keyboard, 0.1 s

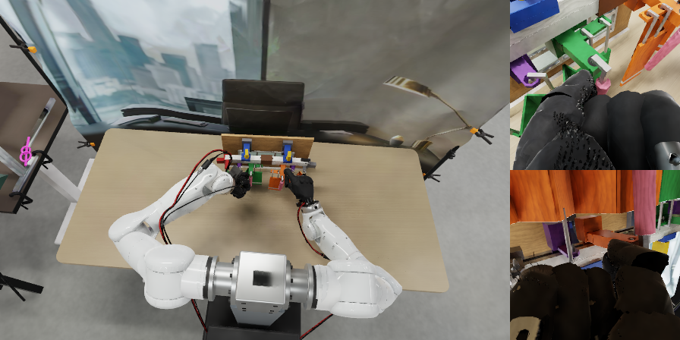R 135 1062 599, -79 28 54, -25 66 -71, 0, tips -8 -150 193, -9 -148 187, -21 -125 110, -6 -125 109, 8 -117 98. L -22 1093 613, 30 29 91, 41 82 -40, 0, tips 3 144 195, 3 142 186, -19 123 108, -9 124 94, 8 116 92. Camera 1262, 2 86 50, 100 -2 0

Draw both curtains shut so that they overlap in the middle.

R> a2 L> d2
